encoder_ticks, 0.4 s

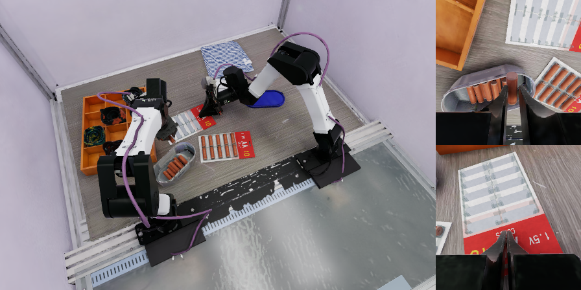R joints 28 127 59 44 -51 -12, 359 38 21, 12 96 -26, 98 -16 -14, 0. L joints -24 73 52 -44 -7 -38, 254 200 116, 43 -5 -90, 25 -95 17, 13. Camera -265 248 873, 47 -21 -86, -42 -91 0
2369,3491,2716,2549,1468,1908,0,1777,2880,2645,1552,1963,1618,13

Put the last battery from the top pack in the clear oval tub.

2365,3456,2724,2550,1459,1895,0,1714,2764,2548,1478,1925,1499,0
